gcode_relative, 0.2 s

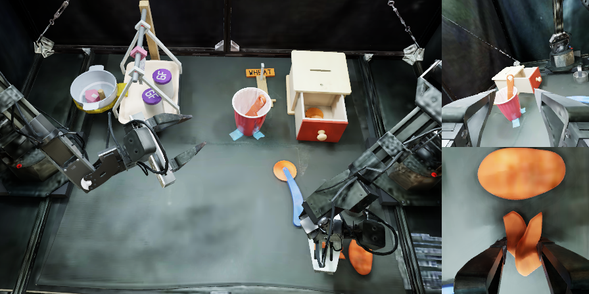R -202 -242 15, -4 -34 -94, -99 16 -1, 31. L -33 61 228, 52 -85 -3, -81 -48 -33, 54. Camera -427 -3 812, 52 1 -85, 3 -100 0

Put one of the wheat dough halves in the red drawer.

T1 G91 G1 X9.9 Y-0.1 Z22.7 A0.1 B-0.5 C-1.5 S0.0
T2 G91 G1 X0.0 Y0.0 Z0.0 A0.0 B0.0 C0.0 S54.1
